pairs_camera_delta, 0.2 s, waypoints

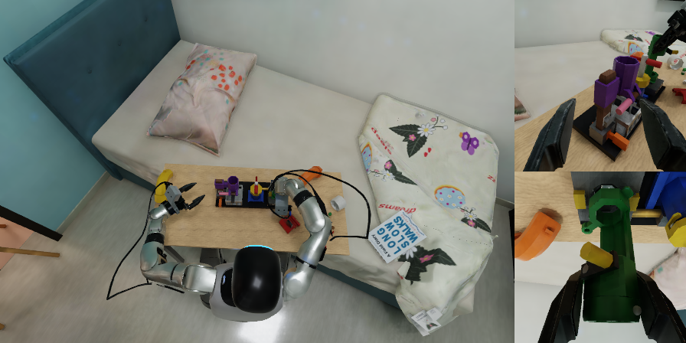R 90 52 1105, 0 0 100, -100 -3 0, 45. L -226 72 1056, 79 -53 31, 62 69 -37, 60. Camera 1226, 2 -48 -87

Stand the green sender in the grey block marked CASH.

R: position x=+1 y=+7 z=+8 rotation rx=-0.4 ry=+1.1 rz=-0.6 grip=-45 | L: position x=+0 y=+0 z=+0 rotation rx=+0.0 ry=+0.1 rz=+0.0 grip=+1
